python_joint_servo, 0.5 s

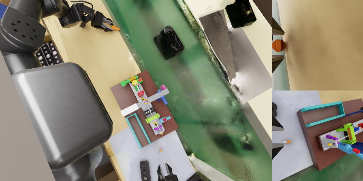R joints -48 -101 105 -120 -30 -4 21, 198 -328 149, 20 55 -81, 94 -34 0, 24. L joints -33 60 -118 -42 -85 48 36, 331 520 25, 64 -43 -64, 57 83 1, 38. Camera 192 -67 973, 8 16 -98, 88 -48 0
right.servo_j([-0.831, -1.762, 1.841, -2.103, -0.526, -0.071, 0.361])
right.gripper.move(0.024)
left.servo_j([-0.573, 1.053, -2.068, -0.734, -1.489, 0.844, 0.624])
left.gripper.move(0.038)

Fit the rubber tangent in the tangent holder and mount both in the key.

right.gripper.move(0.025)
left.servo_j([-0.568, 1.043, -2.066, -0.721, -1.484, 0.844, 0.628])
left.gripper.move(0.011)
